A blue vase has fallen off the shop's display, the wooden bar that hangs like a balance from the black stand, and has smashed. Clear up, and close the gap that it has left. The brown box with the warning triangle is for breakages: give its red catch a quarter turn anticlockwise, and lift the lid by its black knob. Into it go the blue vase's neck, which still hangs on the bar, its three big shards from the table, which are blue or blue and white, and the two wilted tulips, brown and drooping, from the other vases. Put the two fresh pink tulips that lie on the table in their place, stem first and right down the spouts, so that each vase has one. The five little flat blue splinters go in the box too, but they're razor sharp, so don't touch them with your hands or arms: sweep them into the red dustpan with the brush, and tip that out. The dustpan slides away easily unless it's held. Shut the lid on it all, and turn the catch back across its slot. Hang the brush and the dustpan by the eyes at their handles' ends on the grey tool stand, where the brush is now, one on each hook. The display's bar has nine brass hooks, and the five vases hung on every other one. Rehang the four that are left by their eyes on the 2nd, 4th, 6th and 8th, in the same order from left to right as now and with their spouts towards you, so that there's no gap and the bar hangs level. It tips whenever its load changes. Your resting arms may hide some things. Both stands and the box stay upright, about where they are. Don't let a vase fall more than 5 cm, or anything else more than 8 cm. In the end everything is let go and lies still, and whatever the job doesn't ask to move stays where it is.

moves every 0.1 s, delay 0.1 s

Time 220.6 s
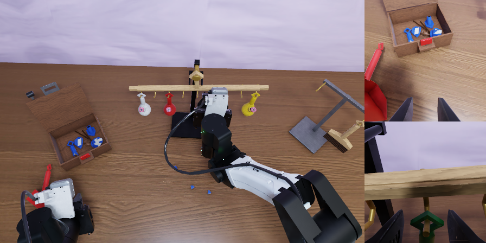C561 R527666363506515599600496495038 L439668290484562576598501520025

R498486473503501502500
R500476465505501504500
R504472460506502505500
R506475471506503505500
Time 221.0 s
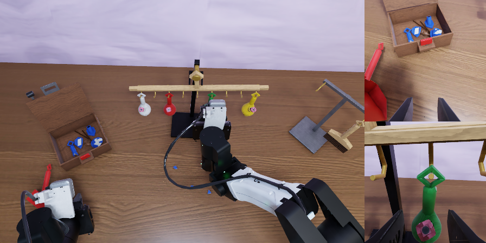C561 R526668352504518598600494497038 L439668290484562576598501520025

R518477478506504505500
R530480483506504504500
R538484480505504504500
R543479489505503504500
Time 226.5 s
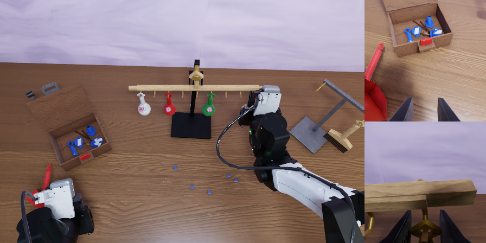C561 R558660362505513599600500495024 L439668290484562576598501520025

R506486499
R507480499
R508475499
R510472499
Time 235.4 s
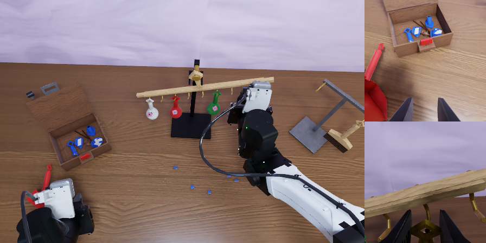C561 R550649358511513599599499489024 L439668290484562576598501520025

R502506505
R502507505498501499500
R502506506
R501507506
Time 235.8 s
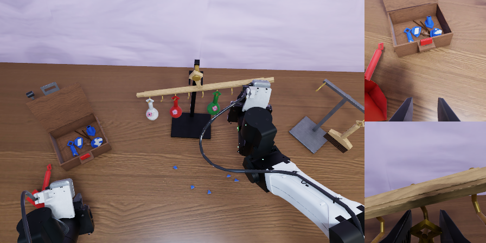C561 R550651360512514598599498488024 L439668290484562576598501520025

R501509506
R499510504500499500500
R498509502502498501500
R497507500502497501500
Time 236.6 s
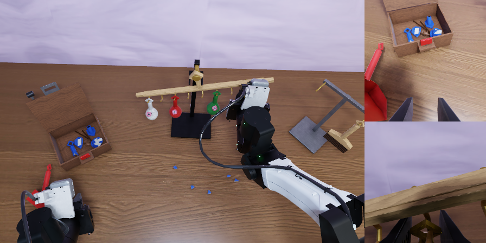C561 R550653363511511599599500489024 L439668290484562576598501520025

R496516495
R497515495498498499500
R497514494498499499500
R497514494497499498500
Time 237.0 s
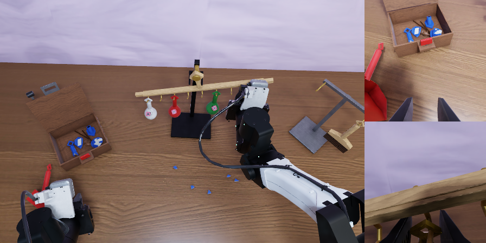C561 R550654363511510599599501489024 L439668290484562576598501520025

R497514495497499498500
R497514495497499498500
R496512495497499498500
R496508497498499499500
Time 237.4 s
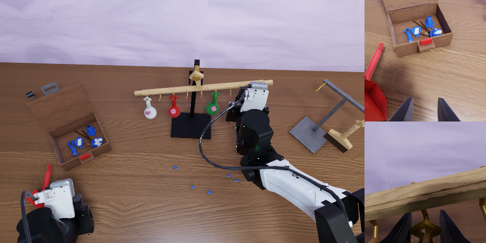C561 R550656362511512599599500489024 L439668290484562576598501520025

R497504498
hold
hold
hold
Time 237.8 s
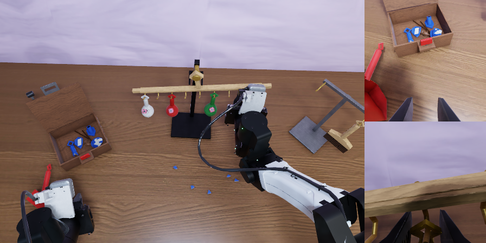C561 R549657362510512599599499490024 L439668290484562576598501520025

hold
hold
R500500500500500500514 L505489505501501500513
R500500500500500500514 L511477511503502500513
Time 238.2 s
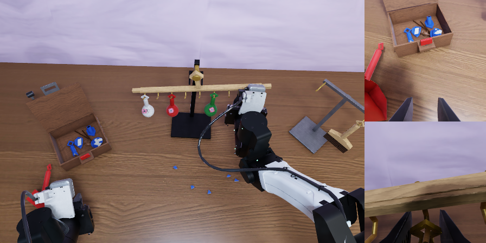C561 R549657362510512599599499490028 L439668291484563576598501520031

R500499500500500500510 L519475522506503500507
L522478529508502500500
L522486533509500500500
L510488525508496499500
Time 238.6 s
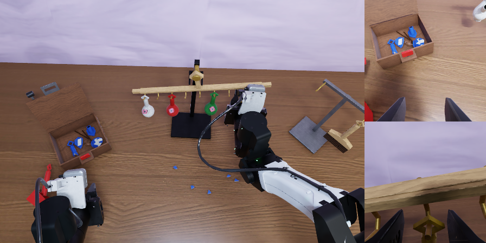C561 R549657361510512599599499490037 L449664298493560579600501509038

L509487527510495499500
L512488530512496499500
L522490536513499500500
L515494527510498499500
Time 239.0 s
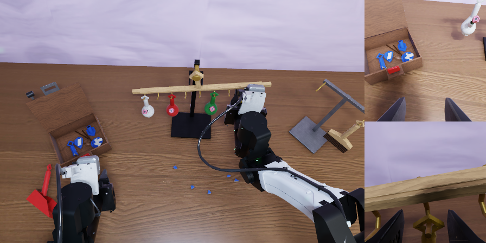C561 R549657361510512599599499490037 L456661306494554584600500507038

L513494528510498499500
L515492530511498499500
L522492536513500499500
L518494527510500499500
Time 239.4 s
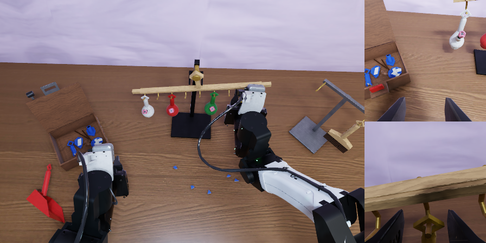C561 R549657361510512599599499490037 L463661315496549587600500505038

R500500496 L517493527511500499500
R500500492 L519489529513500499500
R500499488 L525491535513502499500
R499496489 L518492526510501499500
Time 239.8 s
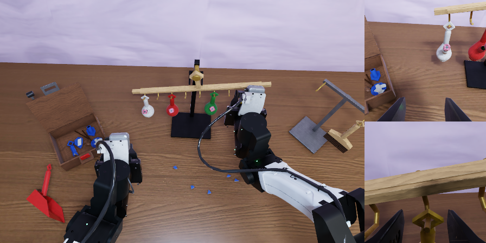C561 R549660360510515598600498490037 L470663324498544590600500502038

R499489486 L518486527512501498500
R500485483503501501500 L521481531514501499500
R501486480503501501500 L528483537514503499500
R501486485503501501500 L520482529512502499500
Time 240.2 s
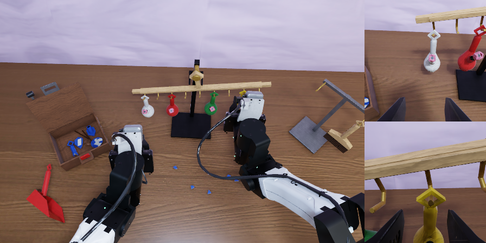C561 R548659356508515599600498492037 L477665331500539592600500500038

R503488481 L520478529514502499500
R505490476501502501500 L523477532515502499500
R506490469 L529482538514504500500
R505488478501503502500 L522485528511503500500
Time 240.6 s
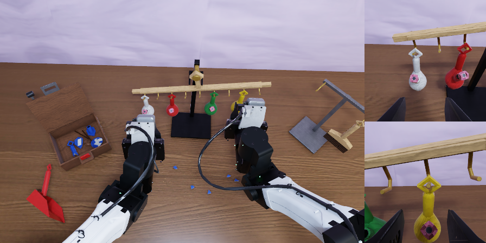C561 R548658349508515599600497492037 L485664341504530595600500496038

R514494476498504502500 L521485527512503500500
R523501472494504502500 L524485529513504499500
R530507464491505502500 L530490536513504500500
R523503474494504502500 L522492526510503500500
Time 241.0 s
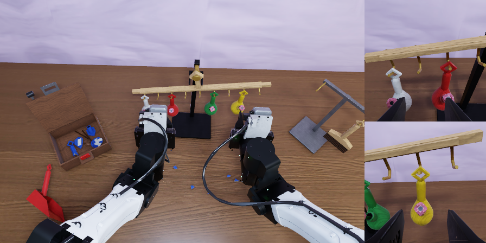C561 R551657340509518598600499491037 L492664350507523597600500493038

R524506475493504502500 L516496518509503500500
R527513472490504501500 L512500512508502499500
R531515465488504501500 L512509513508502499500
R531512462488503502500 L510507510506502500500
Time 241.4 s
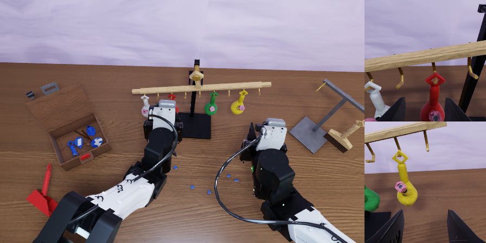C561 R559658332512525596599499488037 L496667354508517598600501492038

R530514462488503502500 L507499506505502500500
R529519461486503501500 L505489504505502499500
R529522461485502501500 L504488503504501499500
R529523460484502501500 L504491503503501499500
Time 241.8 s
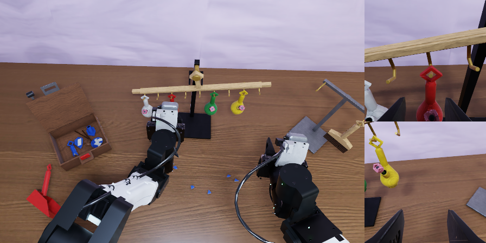C561 R568658320514532594599501485037 L497668355508516598600501491038

R529523460484502501500 L503493502
R527524459484501501500 L503495501
R526525458483501501500 L503498501
R525526458483501501500 L502499500
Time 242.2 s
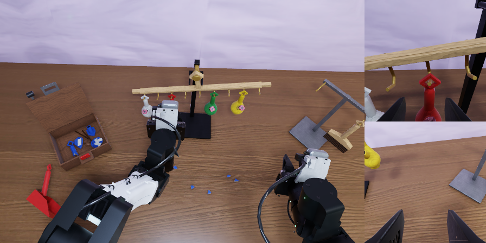C561 R578660309517541589598502481037 L497666356509513599600500491038

R524526458483500501500
R521525461484499500500
R517523465485498500500
R511519470487496500500
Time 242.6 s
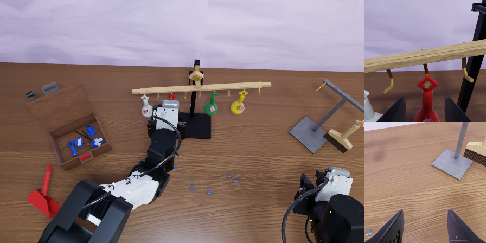C561 R587664297520550584597502476037 L497666356509513599600500491038

R505516478489496500500
R502510482492496500500
R501505486494496500500
R504501487496497500500
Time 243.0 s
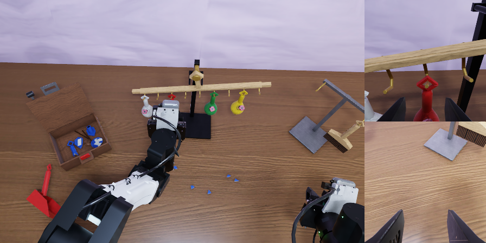C561 R589669291518559579597501477037 L497666356509513599600500490038

R504498489497498500500
R502495490499497500500
R501494492499497499500
R502494492
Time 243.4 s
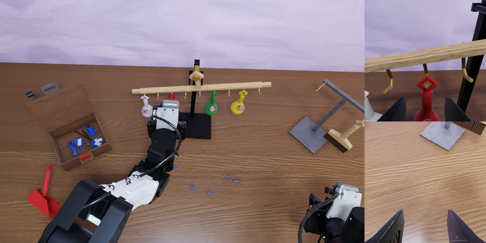C561 R591671288518562576597501476037 L497666356509513599600500490038

R502494493
R501493495
R499492497
R497492499
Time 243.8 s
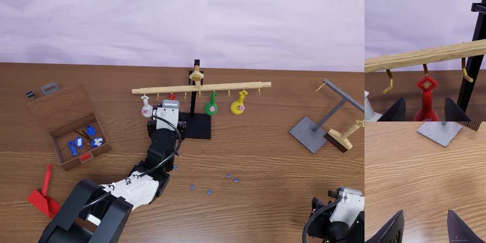C561 R592671286518563575597500477037 L497666356509513599600500490038

R499492499
R499491499
R500491499
R500492500
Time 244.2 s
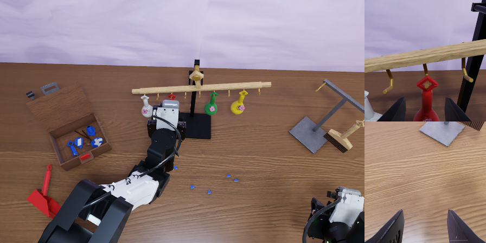C561 R592670286517563576598500478037 L497666356509513599600500490038

R500495500
hold
hold
hold
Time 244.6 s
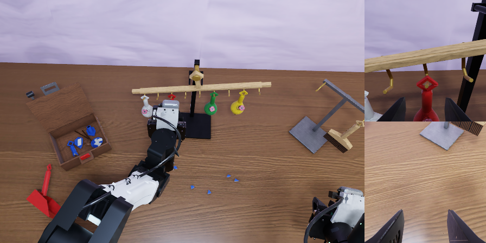C561 R592669286517562576598500478037 L497666356509513599600500490038

L499504507500499501500
L499506514500498501500
L500507520
L502503522501497500500
L500498519502497500500
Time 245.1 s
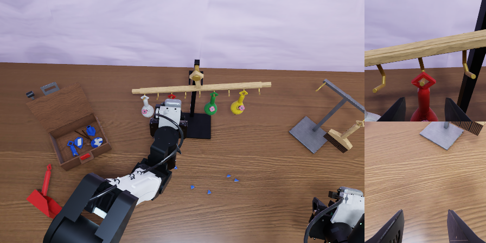C561 R592669286517562577598500478037 L499669359509515598600501490038

L497497517502497500500
L496498515
L495498516
L495498512
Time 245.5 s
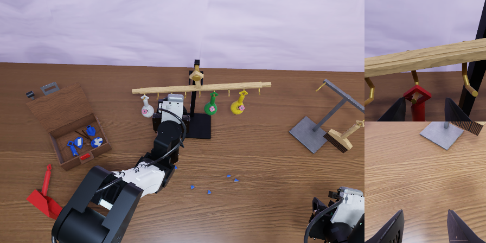C561 R592669286517562577598500478037 L500669363509513599600501491038

L495498509
L495499506
L495499505
L495499505
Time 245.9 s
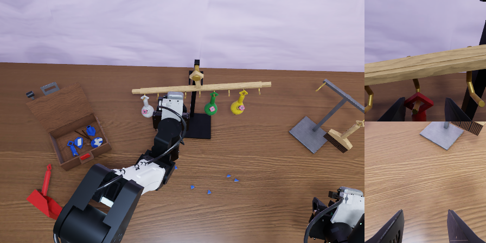C561 R592669286517562577598500478037 L500669364508513599600501492038

L495499505
L496499505500499500480
L498499503500499500480
L499499501500500500489
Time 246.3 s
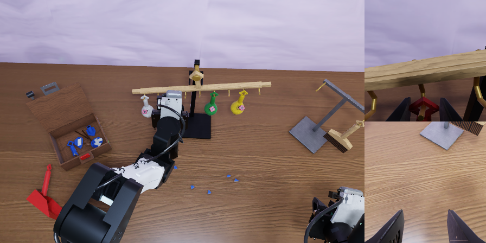C561 R592669286517562577598500478037 L499669365507513599600501493024

L500500500500500500494
L500500500500500500494
L500500500500500500494
L500500500500500500504
hold
L498497500
L496494500
L493491500
L491489500
L489488499
